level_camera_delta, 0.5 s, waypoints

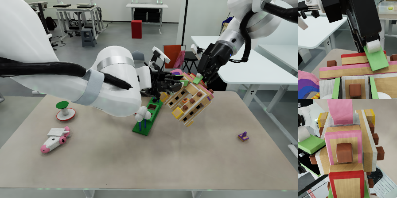R 195 317 504, -58 64 -51, 59 76 28, 32. L 133 313 514, 91 17 39, 39 4 -92, 31. Camera 584, 1 61 79, 100 -2 0

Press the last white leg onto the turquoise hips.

R501500500500500500469 L499498500500500499474
